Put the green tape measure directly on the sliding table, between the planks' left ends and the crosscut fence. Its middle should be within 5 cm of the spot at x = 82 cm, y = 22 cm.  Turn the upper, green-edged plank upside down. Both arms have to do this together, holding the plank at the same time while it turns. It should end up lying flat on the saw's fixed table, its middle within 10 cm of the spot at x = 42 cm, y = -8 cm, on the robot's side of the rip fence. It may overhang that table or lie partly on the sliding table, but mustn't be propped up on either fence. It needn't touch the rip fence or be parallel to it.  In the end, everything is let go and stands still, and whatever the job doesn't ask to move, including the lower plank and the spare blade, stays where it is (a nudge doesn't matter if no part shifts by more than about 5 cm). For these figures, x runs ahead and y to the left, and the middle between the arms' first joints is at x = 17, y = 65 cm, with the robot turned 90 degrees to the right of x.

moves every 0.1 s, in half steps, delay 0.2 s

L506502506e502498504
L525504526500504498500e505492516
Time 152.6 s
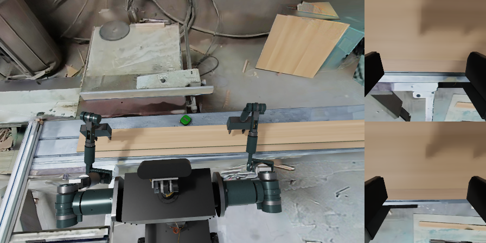C562 R586802393499600497600501501080e597785332 L374800382500600501600500507080e374785320

L547510547498508496500e510484531
L570514564496508494500e517476543
L590516573494510494500e521468553
L606518578494510496500e524460562
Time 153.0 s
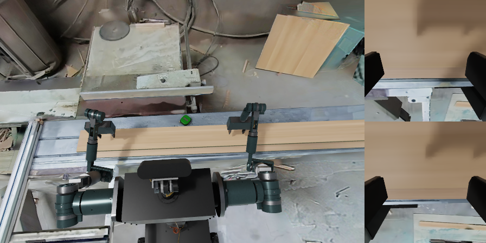C562 R586802394499600497600501501080e597785332 L383803390503600499600497504080e376782325

L614520577494508496500e528452564
L614520571492508498500e532446566
L608520565492506502500e534440564
L599520556494502504500e534438560
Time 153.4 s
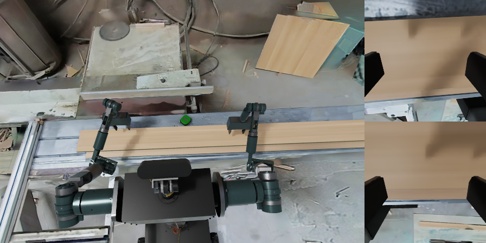C562 R586802394499600497600501501080e597785332 L407808406506600493600494498080e382773337

L583518545494500504500e531438552
L568516538496498506500e529440546
L550512533498494508500e526444540
L535510526498494508500e522452531
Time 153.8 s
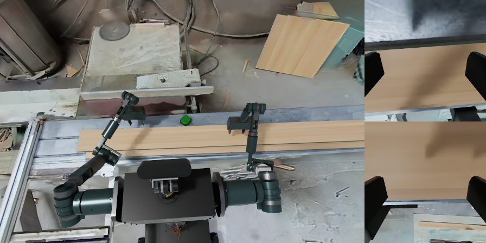C562 R586802394499600497600501501080e597785332 L425813417504599489600496499080e389761348

L521506519500496506500e517464521
L511500511e509480513
L504498504e504492504
hold
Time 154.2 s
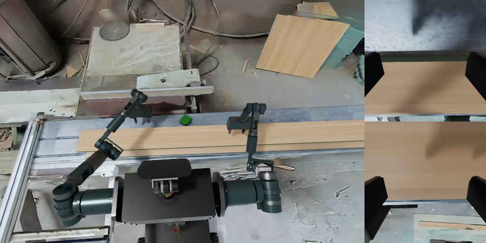C562 R586802394499600497600501501080e597785332 L430815420500599488600500503080e392754353

hold
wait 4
R508502492502490502500 L500504500
R519504487504482504500 L500510500
R525508481504480504500 L500512500
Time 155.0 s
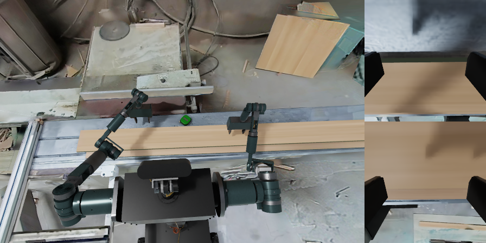C562 R586802393499600498600502505080e598786331 L431815421500599488600500503080e393753354

R519506487502486502500 L500508500
R517506487502486502500 L500508500e488492505
R519506483504482504500 L500510500e484490507
R525506481504480504500e542502472 L496510500
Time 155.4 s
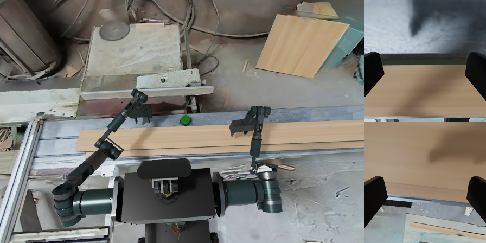C562 R590803390496600500598504518080e604787327 L432817420501599488600499502080e392753354

R519504487502486504500e537500480 L498508500
R519506487502486502500 L498508500
R521506483504480504500 L500510500
R525506481504480504500 L500512498
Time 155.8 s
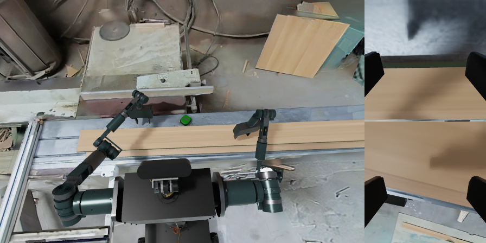C562 R594804387492600502595507530080e610787322 L431818421500599488600500502080e391753354

R519506487502486502500 L500508498e490492505
R517506487502486502500 L500508500e490488507
R519506483504482504500 L496510502
R523506481504480504500e538496468 L498512500
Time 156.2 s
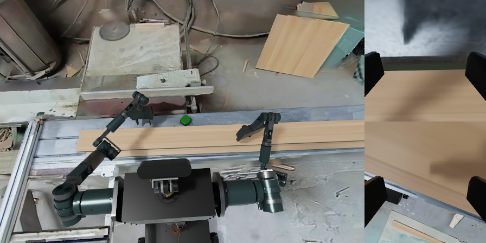C562 R598805384489599503590509543080e615788317 L432821420500599488600500502080e390752354

R519506487502486504500e533494476 L498508500
R521506485502486502500 L500508500
R521506483504482504500 L500510500
R523506481504480504500 L500512500
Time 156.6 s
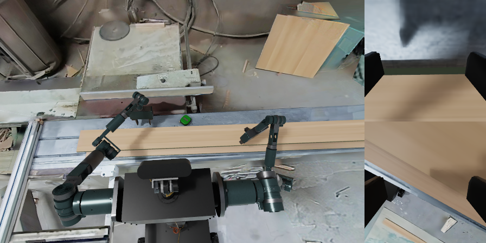C562 R601806381485599504583510555080e621787312 L431822421500599488600500503080e390752355

R519506487502486502500 L500508500e492490506
R519506487502486502500 L498508498e492490506
R519506483504480504500 L496510502
R523506481504480506500 L500512500
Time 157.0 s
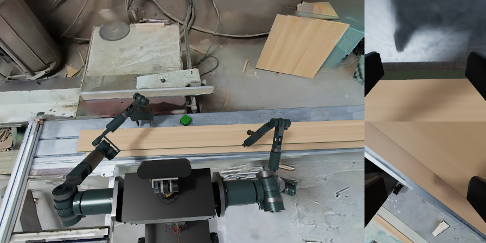C562 R605807378482598505575511565080e624787307 L431825420500599488600500502080e389752355

R517504485502486504500 L500508500
R517504487502486502500e525490477 L500508500
R521506483504480504500e530488474 L500510500
R525508479504480504500 L498510498
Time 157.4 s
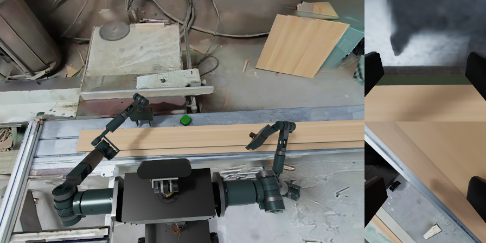C562 R609808375478597504565511575080e628786302 L431826421500599488600500503080e389752355

R517506485502486502500 L500508498
R517506487502486502500 L500504494e490496501
R521506485502482504500 L499500488500498500500e482502499
R523506481502480504500 L495500486
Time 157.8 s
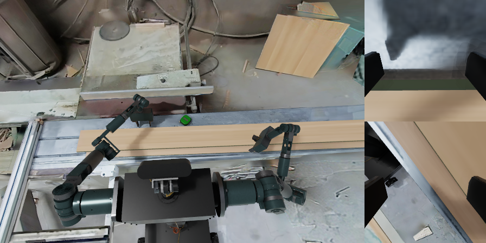C562 R613809372475597504554511583080e632784297 L432828420501599488600500502080e388752355

R517504487502486504500 L499500488
R517506487504486504500 L498502492
R521506483504480504500 L498502494
R523506479504480504500 L500500494
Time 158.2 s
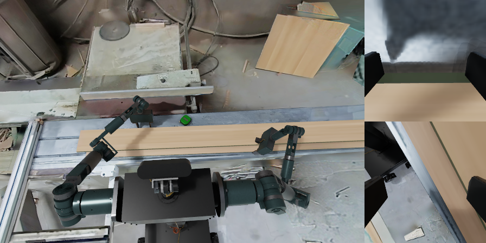C562 R617810369471596502542510590080e635783294 L431828418501599488600500503080e386754354

R517504487502486504500
R517506487502486504500 L498500496500498500500
R519506483504480504500 L498500494
R521506481504480504500 L500500494
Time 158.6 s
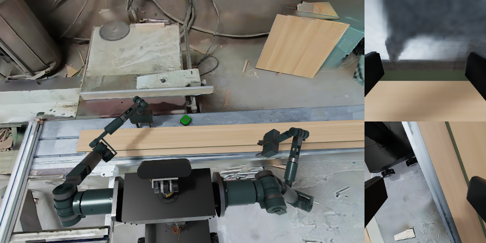C562 R621811366468595500530510595080e638781290 L431828417500599489600500504080e385754353

R517504487502486502500 L500502494
R517504487502486502500 L498502494
R521506483504482504500 L498500492
R523506481504480504500 L500500492
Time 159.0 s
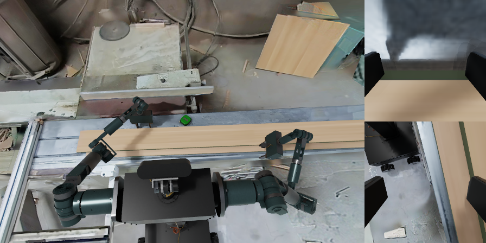C562 R625812362466594498516508598080e640780287 L431828416501599489600500504080e384755353

R517504487502486504500 L500502494
R517506487502486504500 L498502492498498500500
R519506483504480504500 L499502488
R521506481504480504500 L501500486
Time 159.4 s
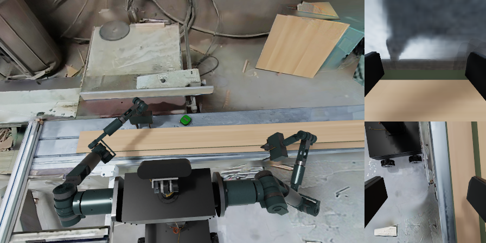C562 R629814359462593496501505600080e642778285 L431828415501599489600500505080e383756352

R517504487502486502500 L501500490
R517508487502486502500 L499502484500498500500
R519514485502482504500 L499502476500496500500
R519514485502484504500 L498502472
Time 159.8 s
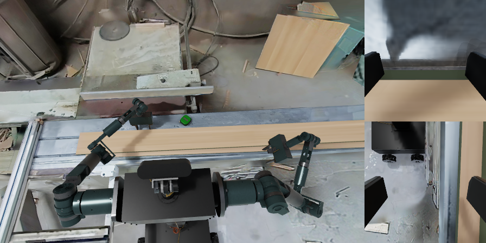C562 R632815356461592493490503599080e644776283 L431828413501599489600500505080e381758351

R517512487502486504500 L499502476500496500500
R511508491502490502500 L499502484e501518486
R504512496 L499502488e503516488
R500518498 L501502488
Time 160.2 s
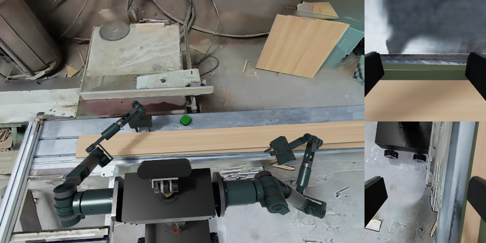C562 R636818354459591491480501598080e646775281 L431828408501599489600500507080e379762348

R500518498 L501502488498496500500
R500516498 L501502488
R500514498 L501502488
R500512498 L501502490
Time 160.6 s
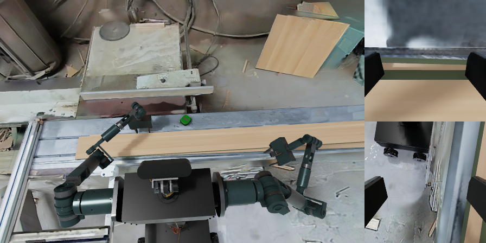C562 R636821354460591491479501598080e645775281 L431828406501599489600499507080e379764347

R500512498500498502500 L500500492
R500510500 L500500492
R500510500 L498502492500496502500
R500508500 L498502492
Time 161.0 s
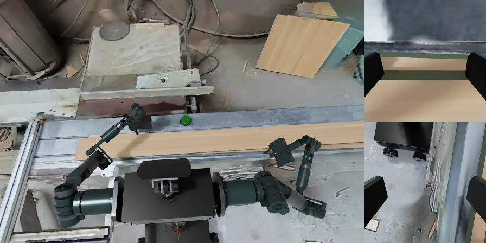C562 R636823353459591490478501598080e645775280 L431828405501599489600499507080e378764346

R500508498 L500500494
R500508498 L500500494
R500506500 L500502494
R500506500 L500502494
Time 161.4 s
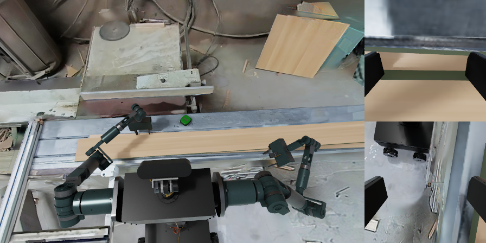C562 R636824354459591490478501598080e645775280 L431828404501599489600500508080e378765345

R500506500 L500500496
R500504500 L500502496
R500504498 L500502494
R500504498 L500500494
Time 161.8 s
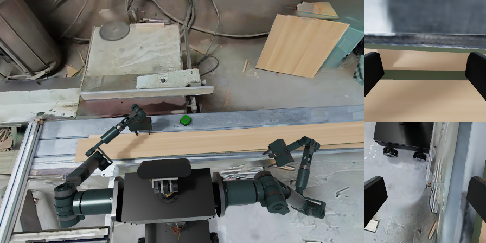C562 R636826353459591490478501598080e645775280 L431828403501599489600500508080e377765345

R500506500 L500500494
R502506500 L500502496
R500504500 L500502496
R500504500 L500500496
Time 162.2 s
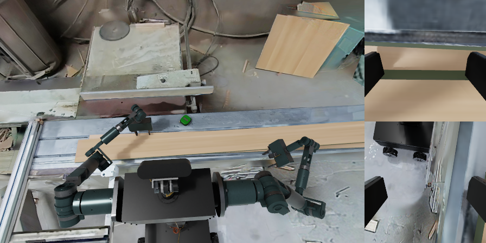C562 R636827353459591490478501598080e644775280 L431828402501599489600500508080e377766345

R500506500 L500502494e502510492
R500506498 L500502494e502510492
hold
hold
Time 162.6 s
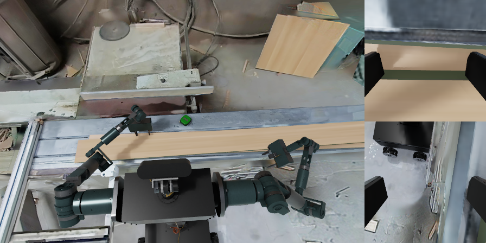C562 R636828353459591490478501598080e644775280 L431828402501599489600500509080e377767344

hold
hold
L501500486500496500500
L500500474
L500502470498496500500
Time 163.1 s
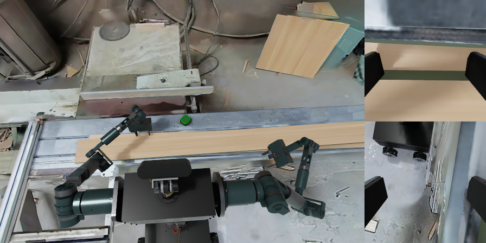C562 R636828353459591490478501598080e644775280 L431828401501599489600500510080e377768343

L500502472498496500500
L502502470500496500500
L502502470500496500500
L500502474
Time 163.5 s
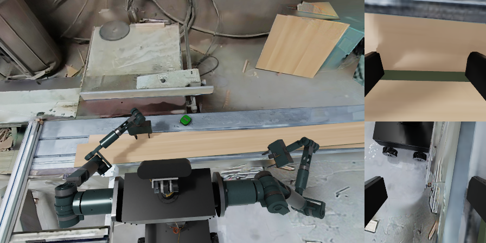C562 R636828353459591490478501598080e644775280 L431828395501599489599500512080e375771340

L500502472498496500500
L502500470
L504500470500496500500
L502502470500494500500
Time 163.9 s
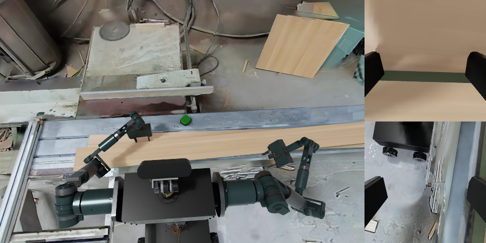C562 R636828353459591490478501598080e644775280 L431828389502599488599500514080e373773337

L502502468498494500500
L502502468498494500500
L504502472
R500500500500500500500 L500500500
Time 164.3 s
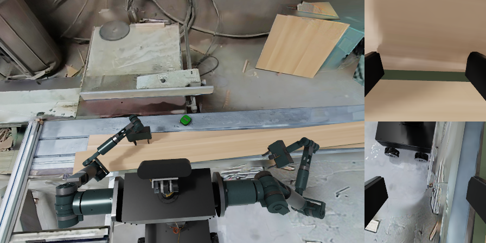C562 R637828351459590488478503597079e644775279 L431828383502599488599500517080e372776334

L500500500500500500500
L502500494
hold
hold
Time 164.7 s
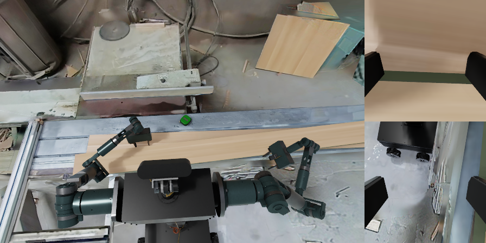C562 R637828351459590487478503597079e644775279 L431828382502599488599500516080e371777333

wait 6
L501500486
L502500474500496500500
L501500480
R500500504 L503502480
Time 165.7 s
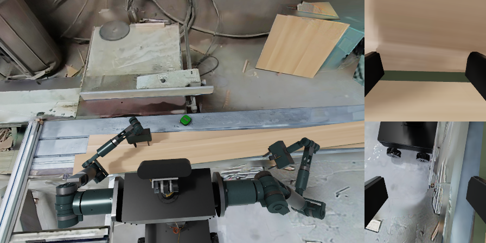C562 R637828350459590487478504597079e644775279 L431828380502599489599500516080e371777332

R500500504 L504502472498496500500
L504500468498494500500e507520476
L504500468498494500500e510522475
L506502470
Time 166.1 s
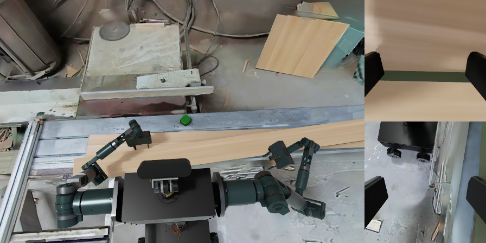C562 R637828351459590487478504598079e644775279 L431828376502599488598501519080e371780328

L506502470498494500500
R500500504 L506502468498494500500
R500500504 L506500470
L506500470498496500500
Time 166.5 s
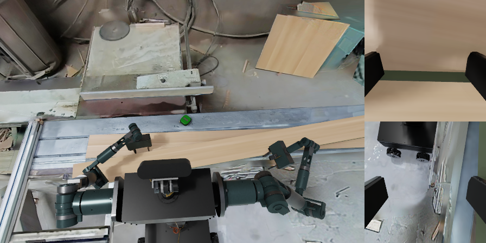C562 R637828351459590488478504598079e644775279 L432828370502599488598501521080e371783324

L506500468498494500500e510518475
L506500470e512520471
L506502470498496498500
R500498502 L506502472
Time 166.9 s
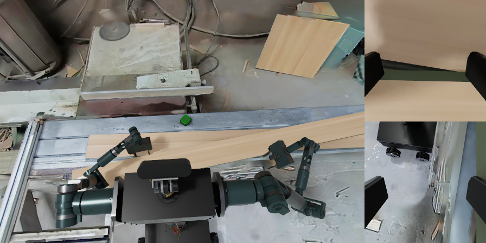C562 R637828351459591488478504598079e644775279 L433828364502599487597501523080e372786320

R500500502 L506500472500494500500
R500500504 L506500470
L506500468498496500500
L506500468e516518471
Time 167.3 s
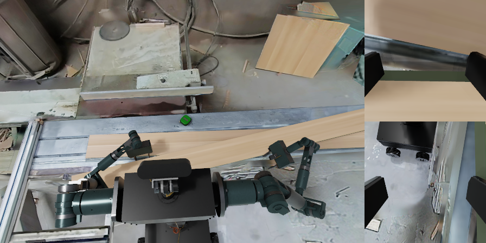C562 R637828351459591488478503597079e644775280 L434828358503599487597500526080e373788316

L506500470500496500500e518518467
L510500473
R500496496502500500500 L502498494
R503494490 L495494518
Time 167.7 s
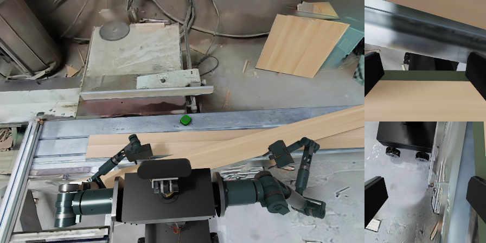C562 R637828352459591488478503597079e644775279 L435828352503599486596501528080e375791312

R503496488 L495494520500498500500
R502490492 L499486516e518500505
R502482496 L503478512e524500507
R502478498 L507474512
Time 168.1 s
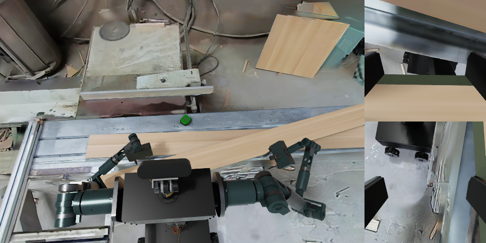C562 R637826350459591489478502597079e644775278 L435826354504599486596501529080e376790313

R500478498 L505474514
R500480498 L505474514
R502480498 L505474514
R502480498 L505476514
